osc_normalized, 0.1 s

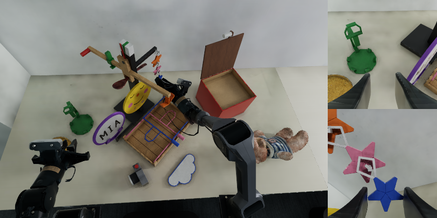R 529 -33 197, 84 55 -1, 38 -59 -72, 37. L 226 296 270, 83 1 -56, 0 -100 -1, 24. Camera -3 4 895, 48 -5 -88, -7 -100 2

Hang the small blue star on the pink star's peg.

[-0.001, 0.001, -0.014, 0.002, 0.000, -0.011, 0.46, 0.000, 0.000, 0.000, 0.000, 0.000, 0.000, 0.52]
